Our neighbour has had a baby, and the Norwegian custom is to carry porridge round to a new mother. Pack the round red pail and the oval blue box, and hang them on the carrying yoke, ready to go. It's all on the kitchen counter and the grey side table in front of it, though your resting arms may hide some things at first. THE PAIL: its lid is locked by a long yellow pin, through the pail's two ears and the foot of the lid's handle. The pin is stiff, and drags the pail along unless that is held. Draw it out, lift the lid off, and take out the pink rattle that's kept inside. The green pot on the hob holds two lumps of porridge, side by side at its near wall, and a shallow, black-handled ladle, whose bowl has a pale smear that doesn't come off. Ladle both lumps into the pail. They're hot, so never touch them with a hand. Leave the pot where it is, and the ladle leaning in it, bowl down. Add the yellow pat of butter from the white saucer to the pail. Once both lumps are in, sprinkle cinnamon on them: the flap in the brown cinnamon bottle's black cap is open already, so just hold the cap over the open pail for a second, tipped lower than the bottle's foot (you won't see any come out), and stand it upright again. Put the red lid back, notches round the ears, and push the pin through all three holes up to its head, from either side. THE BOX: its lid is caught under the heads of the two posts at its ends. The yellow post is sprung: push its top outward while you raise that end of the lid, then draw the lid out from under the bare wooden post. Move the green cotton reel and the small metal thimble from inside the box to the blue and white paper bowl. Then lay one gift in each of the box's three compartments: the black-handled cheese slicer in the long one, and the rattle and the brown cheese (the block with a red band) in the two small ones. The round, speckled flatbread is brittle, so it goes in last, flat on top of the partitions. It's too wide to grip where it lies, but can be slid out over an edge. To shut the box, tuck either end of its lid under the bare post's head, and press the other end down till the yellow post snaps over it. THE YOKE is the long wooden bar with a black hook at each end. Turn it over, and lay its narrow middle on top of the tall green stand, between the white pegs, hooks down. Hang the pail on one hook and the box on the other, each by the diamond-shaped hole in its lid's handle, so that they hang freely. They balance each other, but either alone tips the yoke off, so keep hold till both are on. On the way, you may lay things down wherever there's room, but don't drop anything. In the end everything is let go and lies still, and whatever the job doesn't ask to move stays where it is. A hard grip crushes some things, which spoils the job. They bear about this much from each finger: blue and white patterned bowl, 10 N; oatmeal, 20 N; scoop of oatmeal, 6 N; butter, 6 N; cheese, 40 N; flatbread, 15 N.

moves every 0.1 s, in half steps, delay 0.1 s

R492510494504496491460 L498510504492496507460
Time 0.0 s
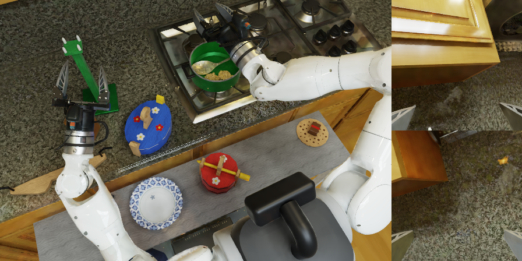C563 R507655435441481579575525562083e610624348 L426657383507452587599514500084e461725253

R484522488510490483460 L497518505483492516460
R473540478520482467460 L497530507472488531464
R466554473526476455460e498502504 L496540509465484541483
R463562471528476451462e498502504 L498540510466482548494
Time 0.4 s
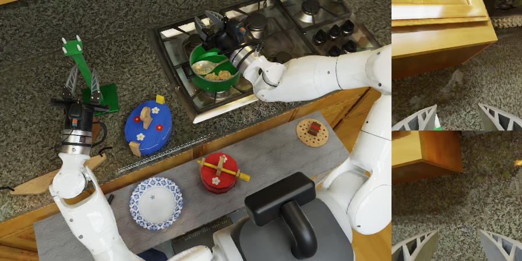C563 R500662429427486567568499573022e607623348 L424663384506471595594534504035e455720248

R465562475527476453478 L506540512468486553500
R461566470528474449500 L510536511474490559500
R461562470528474449500 L513530510481492559500
R461560470528474449500e461480495 L521520508489498561500
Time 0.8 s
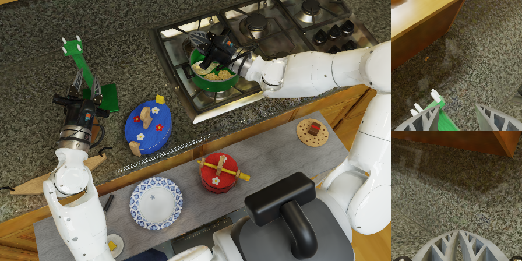C563 R493673423415500553550467580000e603621348 L424671386505490599576565503034e448713243

R461560470530474450500e454482494 L528514507494504564500
R460558472529474452500 L528512507499508564500
R459560470530474450500 L531510506501510563500
R459558470530474450500 L529512505504512562500
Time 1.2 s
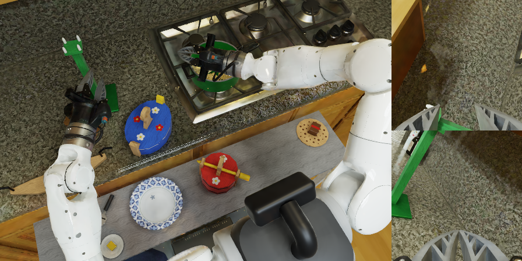C563 R485686416410522538517438577000e593617346 L429674388510497599538593499034e442706239

R459558470530472450500 L531512504505514560500
R459558470530472450500 L531514504505514560500
R458558471530474450500 L534512503507514561500
R457558469530472450500 L537512502509516560500
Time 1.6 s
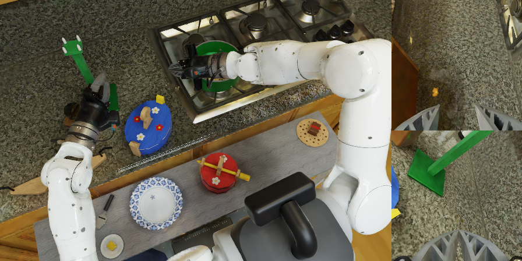C563 R477699410416547528477424561000e578614342 L436676388521500598493600501034e440702239

R456556468530472450500 L539514503509518560500
R459554470529474454500 L535520497506522558500
R459550470524476458500 L531522490501522558500
R470536479516484470500 L524526483497522558500
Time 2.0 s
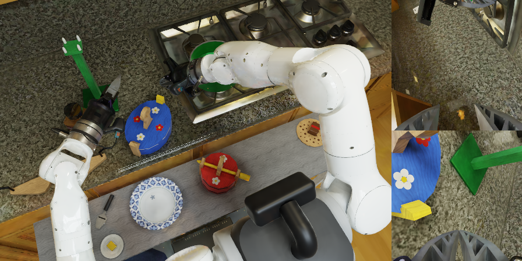C563 R469711404432569525442428538000e562613335 L444680388533507594451587511034e437699240

R478522485511488481500 L525530476495524557500
R492510494506494492500 L517534473493524557500
R496504498 L516538470489524557500e474434494
L514538465486524558500e474426494
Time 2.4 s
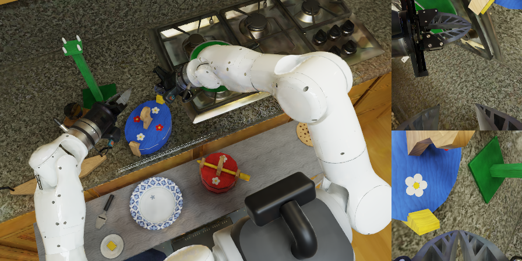C563 R466714401438575525431433529000e555615332 L449688383542528586422560519034e434692241

Re513502510 L513546459483524558500
Re514502513 L515546459481524555500
L515544459481524555500
L513540459482522551500e488448506
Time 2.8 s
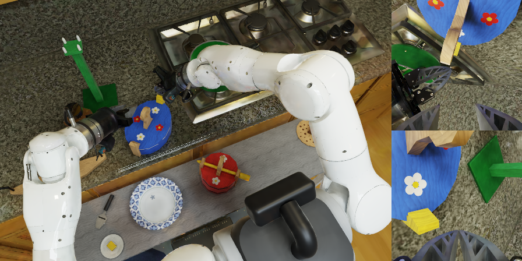C563 R466715401438574526431433528000e557615334 L450698374538556574407526528034e430680241

L512538461482520547500e489432499
L505530471486514535500
L507520481490510522500
L502510490495504511500
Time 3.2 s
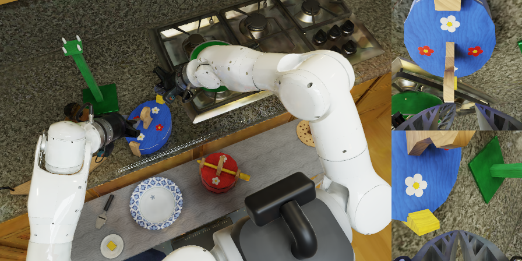C563 R466715401438575525431433529000e557615334 L452705368527573563407502537034e428671242

L503502495
hold
hold
hold
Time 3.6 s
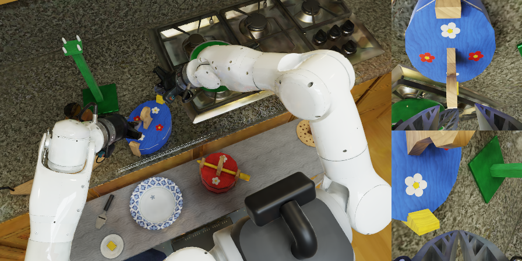C563 R466715401438575525431433528000e557615334 L453706367526575561408500539034e428668242

Le500470491
Le501444485
L494504499e502434486
L496500500e506430487
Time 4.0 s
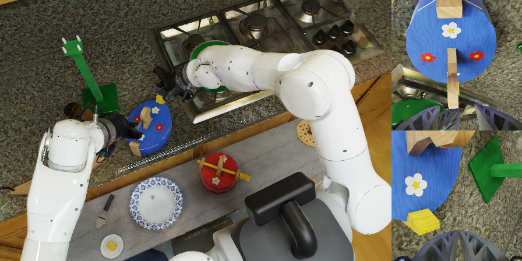C563 R466715401438575525431433528000e557615334 L453706367526575561408500539034e428663241

L496490503e511418485
L496484505506498496500e517404484
L489484504506496496500e523390484
L483484503506494496500e529376485
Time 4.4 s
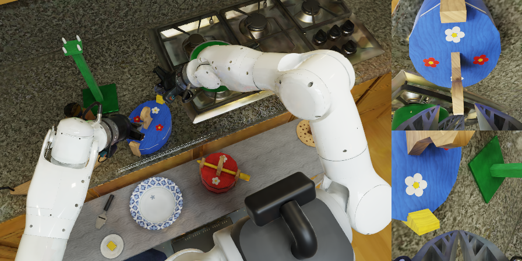C563 R466715401438575525431433528000e557615334 L455708367526576559409499541034e429655241

L475484501506492496500e537364487
L467482500506488496500e548356487
L457480497506486496500e556350489
L446478497505484498500e563348492
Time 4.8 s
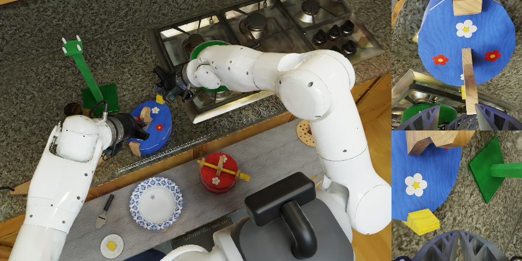C563 R466715401438575525431433528000e557615334 L460709368530576557411500546034e431644243

L438474495507480499500e571352496
L431472496507480499500e578360499
L429470495509478500500e580372505
L430468498509480500500e578390508
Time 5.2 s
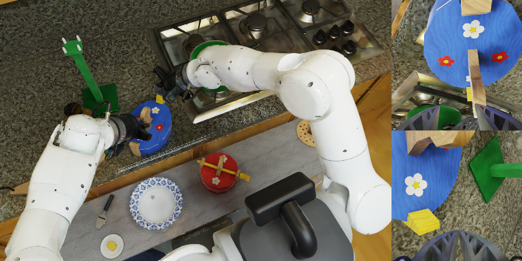C563 R466715401438575525431433528000e557615334 L461710367531577556411501546034e438627247

L436468500509480500500e570414511
L441468503509482500500e545452499
L450466507512484499500
L453460511512484497500
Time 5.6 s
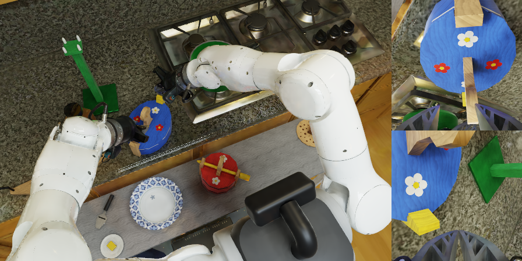C563 R466715401438575525431433528000e557615334 L458711366529578555411501545034e448614252

L454458513512484497500
L454458513512484497500
L465470508509488500500
L480482504506494501500
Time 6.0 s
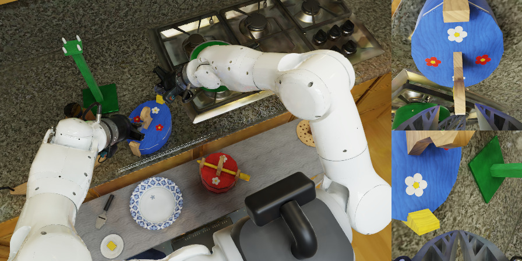C563 R466715401438575525431433528000e557615334 L454707367527576559409501540034e449613251

L490490502
L495496502
L497496501
hold
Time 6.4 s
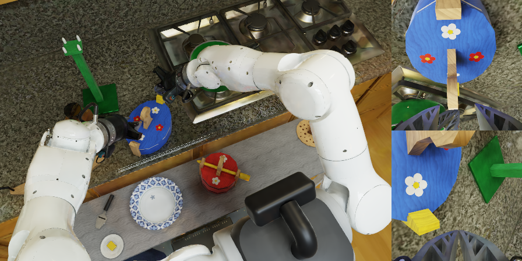C563 R466715401438575525431433528000e557615334 L453706367526575561408500539034e449613249

hold
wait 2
R502516492 L506516507
R501532483 L514530513
R503546475 L524546516
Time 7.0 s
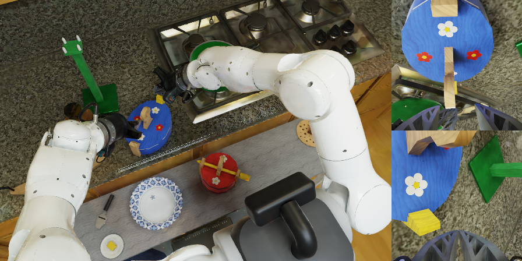C563 R466716401438574526431433528000e556616334 L453707368525574562408499538034e449613250

R502548477501498498500 L526550519
R502542486 L524550525
R503536495e502516519 L521550530
R502520501e508512517 L516544532
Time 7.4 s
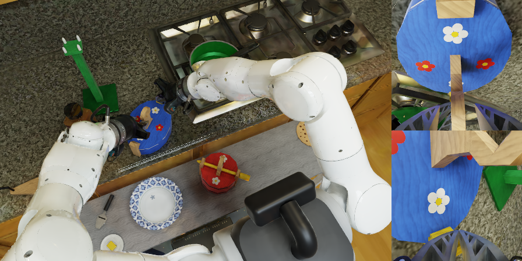C563 R466725397439575526431433527000e555618335 L457716373525574562408499539034e447615258

R498504499 L515540529
R498496499 L512528521
L509520513
L503510508500500500466
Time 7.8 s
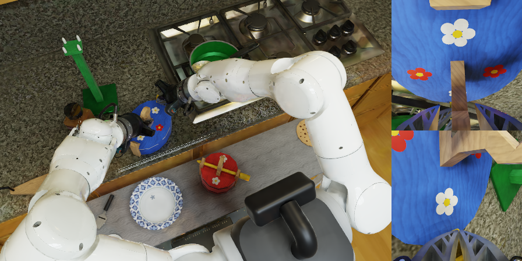C563 R466727397439575526431434528000e555619337 L459723378525574562408499539034e446618265

L501504503500500500466
L502502501500500500480
L502502501498500499487
L500502500500500500487
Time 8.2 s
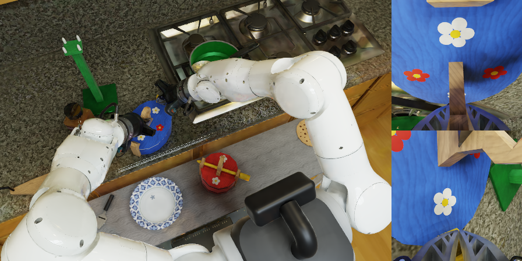C563 R466726397439575526431434528000e555619337 L459723379525574562408500538014e446619266

L502502501500500500487
hold
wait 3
R501500507
R503500512
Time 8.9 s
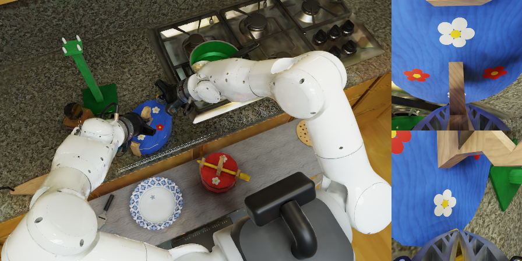C563 R466726397439575526431433528000e555619337 L460723379525574562408500538014e446619266

R506502516
R508504515
R506504510
R506502507
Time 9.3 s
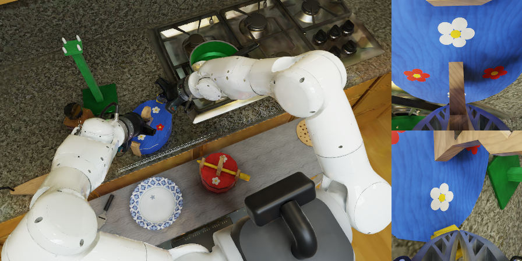C563 R467726399438574525431433527000e556619338 L460723379525574562408500538014e446619266

R505504504 L499496497503500499490
R505504504 L498494495506500496490
R505504504 L498492495509500495490
R505504504 L497492496508500497490
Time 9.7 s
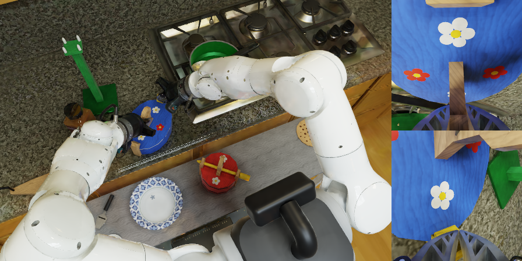C563 R467726399438574525431433527000e556619338 L460723379527572564408500538014e445619265

R506484507 L497494496
R506468512 L498496499
R510446531 L500494504505500498490
R514438549 L503490512509500495490
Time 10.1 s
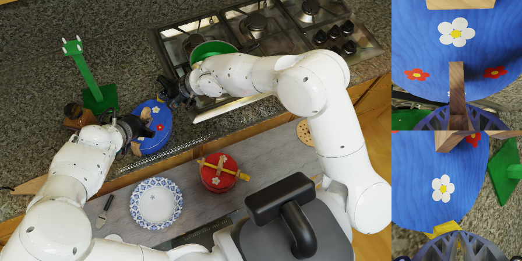C563 R468723401439575525430434528000e557618338 L460722378527570566408500539014e444620263

R520436560 L504486515513498495490
R521440559 L504484515513498495490
R513454546 L505484513516500494490
R508466530 L504482515519500493490
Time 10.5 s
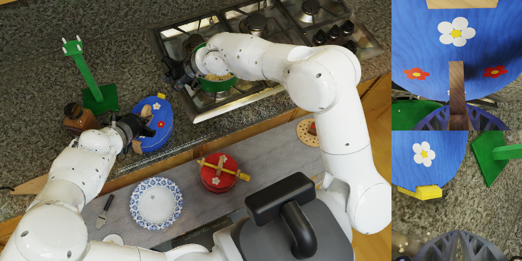C563 R473712412439575526430434528000e562617339 L460720381529564571408500538014e442622262

R501486512 L506482516517500492490
R498494504 L507482519515500492490
R497500496 L502484514511500496490
R497500496 L497490507
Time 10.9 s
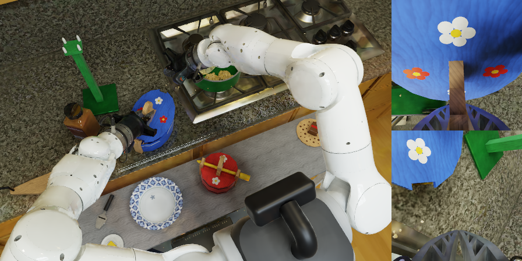C563 R473709415439575526431434528000e563617340 L462718383532555577408500539014e439626261

R497500496 L497492505
R497500496 L498492504
R497500496 L498492504
L498494504
L498494504
L499496502
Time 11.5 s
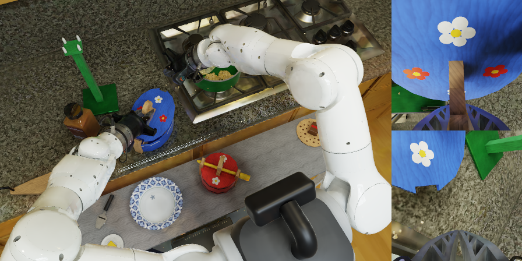C563 R473709415439575526431434528000e563617340 L462717384532554578408500538014e439626261

hold
hold
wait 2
L504498506503498499490
L507498514507498499490
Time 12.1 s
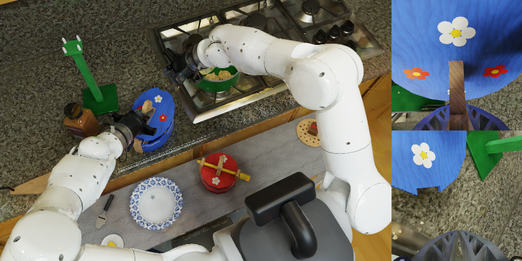C563 R473709414439575526431433528000e563617340 L462717384532553579408499538014e439626261

L513502515508500497490
L513506510505498498490
L506504505
L506504501
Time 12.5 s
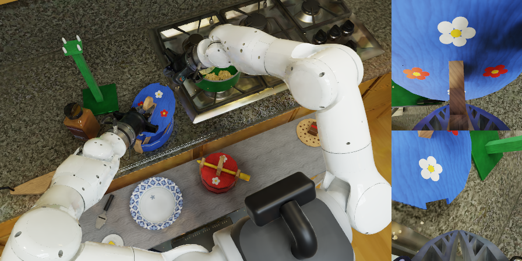C563 R473709414439575526431433528000e563617340 L463716387531548582407498536014e438628262

L503504499
L503504499
L503504499
L503504499
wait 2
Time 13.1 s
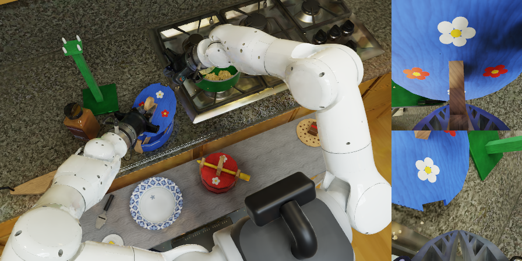C563 R473709414439575526431433528000e563617340 L463716387531549582407498536014e438628262

hold
R522496500502494496500
R544494496504490491500
R588488502510486483500
R616484498513478477500
R636482498515476474500 L501478498
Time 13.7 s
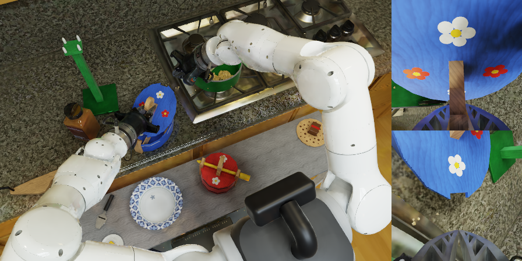C563 R485708412443579523422439516000e567613337 L463717387531549582407498536014e439628262

R639482497516476472500 L499456497
R638480494516476472500 L497416483
R638480494515476474500 L496392467500498500490
R639480493515476474500 L492382456500494500490
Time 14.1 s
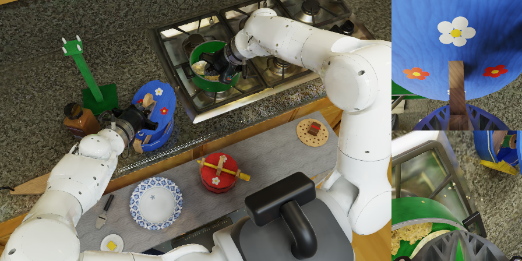C563 R512705411456587522410456493000e576605330 L463706384531550581407499536014e440624255

R639482493515476474500 L488386450500494500490
R636480494515476474500 L456408453497488501490
R635480491514476476500 L426424460496482500490
R633480490514476476500 L393448469494476499490
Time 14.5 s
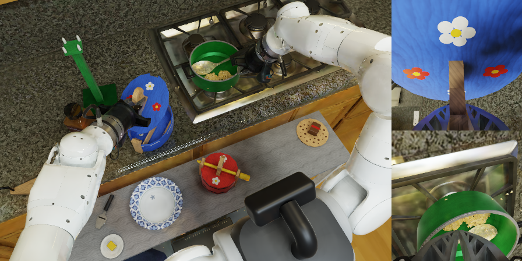C563 R541701409470592525407478471000e589600324 L458687375526552582405500530014e446618238

R633482490514476476500 L370464476493474501490
R633482490516476476500 L358482481492472503490
R633482490516476476500 L358490488493472501490
R615484490513478477500 L359498489491472500490
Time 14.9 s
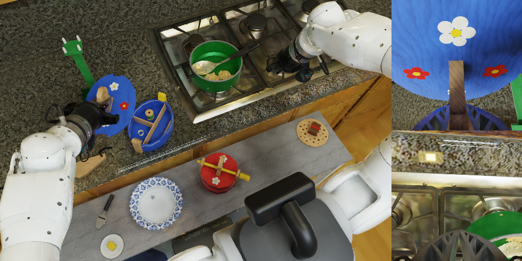C563 R569698407484594531412501452000e605598316 L433681371511556582401501512014e448616233

R600486490511480481500e543502456 L358502486489472499490
R570492491508486488500e518498467 L360500487489472499490
R549494495505494494500 L359500489488472501490
R523498498 L358502490490472502490
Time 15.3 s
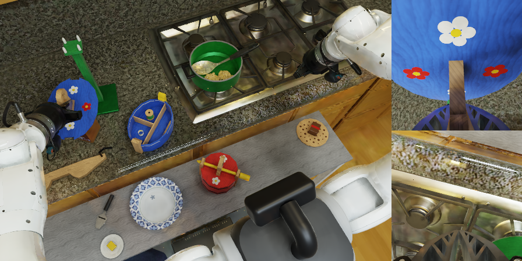C563 R587696406491593536420515442000e614599308 L404681368495562578400501492014e447616239

R508498502 L360504491491472500490
Re482494500 L366524494491474500490
Re478492500 L367538501490474502490
R505500503 L385570510491478500490
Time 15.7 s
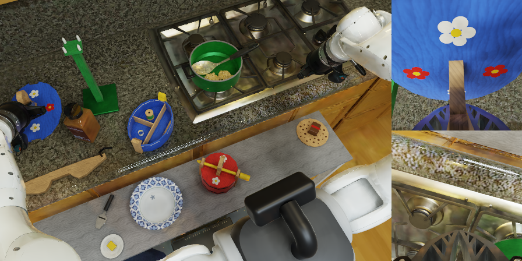C563 R588695405491593537421516441000e613598307 L377683367480567571404500473014e444619251

L400588519493484501490
L426614525494488499490
L446622530496492500490
Re482494500 L460628532
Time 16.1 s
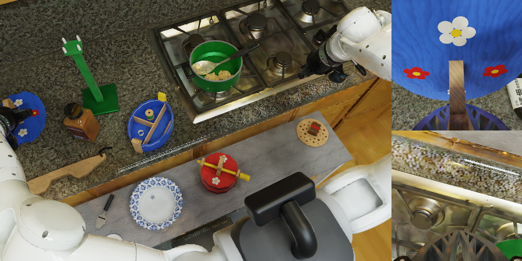C563 R589695406492593537421516441000e612598307 L359702371473570566407499463014e438631267

Re480494500 L463626531497496501490
L474610523
L482592514
L488568506
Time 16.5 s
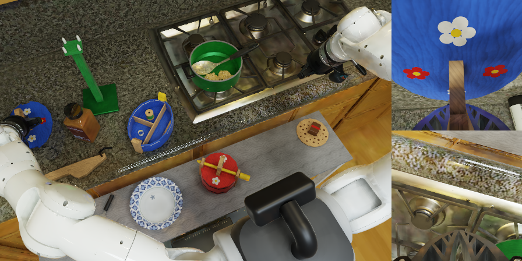C563 R589695406492593537421516441000e610597306 L353725377471571565408498461014e436647279

L495556502
L497538501
L500528500
L500512500
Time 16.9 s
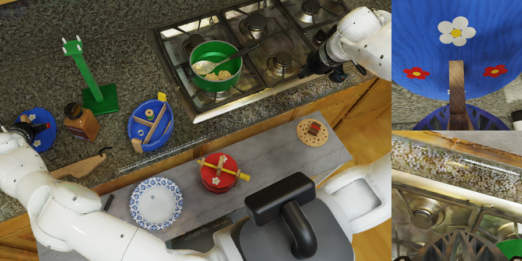C563 R589695406492593537421516441000e610597306 L352735378471571564408498461014e436655282

hold
hold
hold
L498500499500498500523
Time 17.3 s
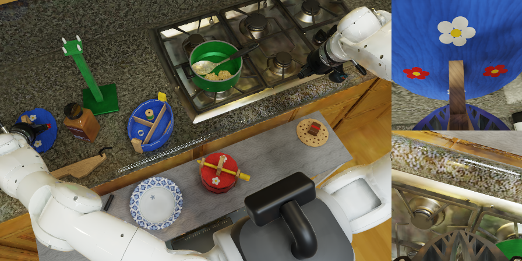C563 R589695406492593537421516441000e610597306 L352736378471571565408498461014e436656282

L498500499500498500523
L500500500500500500517
hold
hold
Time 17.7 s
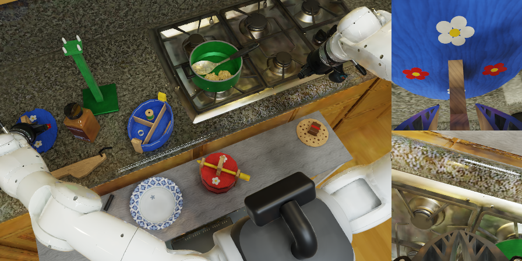C563 R589695406492593537421516441000e610597306 L352736378471571564408498461035e435655282

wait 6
L507484486
L514468471
L524444449
L535430435
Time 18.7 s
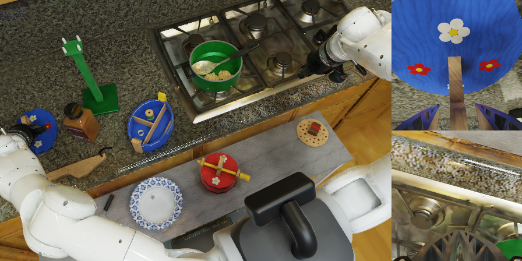C563 R589695406492593537421516441000e610597306 L353732374470571564408497461035e435648276

L557442441497500496500
L577464450495500496500
L607488456492502494500
L626500454490502493500
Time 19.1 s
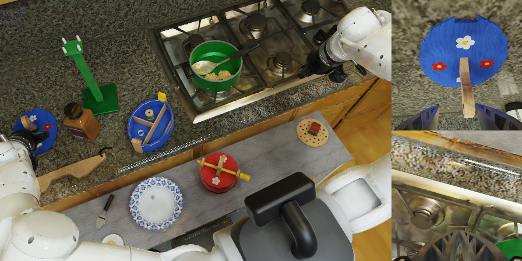C563 R589695406492593537421516441000e610597306 L365722362471573562408497460035e437631260

L638504457490502493507
L637504454488500492507
L639504464488502492500
L639502473487502494500
